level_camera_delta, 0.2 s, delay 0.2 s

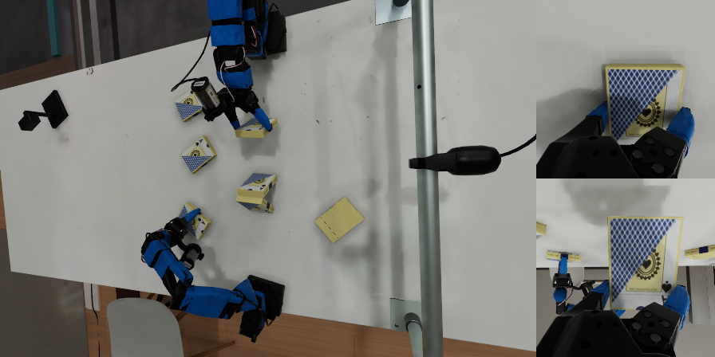R -260 545 64, -7 54 -84, 100 1 -8, 64. L -479 634 -188, -4 100 2, 57 0 82, 65. Camera 645, -36 93 -7, 93 36 0

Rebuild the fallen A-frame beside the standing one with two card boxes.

R500500500500500500459 L494495510501499502459
